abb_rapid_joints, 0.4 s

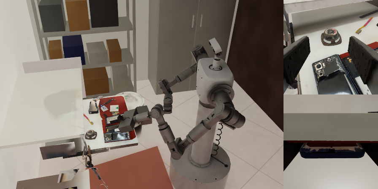R joints 152 -106 -162 -75 -28 73 -107, 620 82 15, 99 17 -2, -17 99 0, 77. L joints -125 -93 116 -116 3 87 -16, 713 283 119, 87 -21 -44, -23 -97 0, 51. Torso joints 29. Base. Camera 569 1659 1295, -3 -82 -56, -100 4 0
T_ROB_R: MoveAbsJ [151.5,-105.7,-161.6,-75.0,-28.1,72.8,-106.5], vmax, fine, tool0;
T_ROB_R: g_MoveTo 76.8;
T_ROB_L: MoveAbsJ [-124.7,-92.7,116.4,-116.1,3.4,86.5,-16.0], vmax, fine, tool0;
T_ROB_L: g_MoveTo 50.8;
Set_torso [29.0];
Set_base [0.0,0.0,0.0];

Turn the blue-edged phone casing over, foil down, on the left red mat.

T_ROB_R: g_MoveTo 91.8;
T_ROB_L: g_MoveTo 48.9;
